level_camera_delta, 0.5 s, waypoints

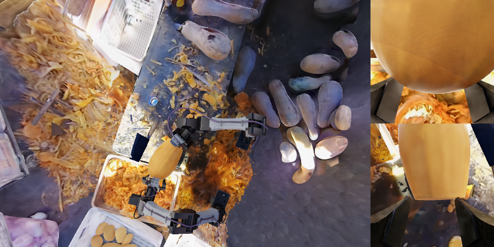R -38 1161 28, -56 52 -64, -75 2 67, 69. L -171 1272 -163, 23 47 85, 97 0 -26, 87. Camera 1307, 0 99 13, 100 0 0

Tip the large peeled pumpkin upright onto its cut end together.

R470507479499500500501 L508494518518499504500
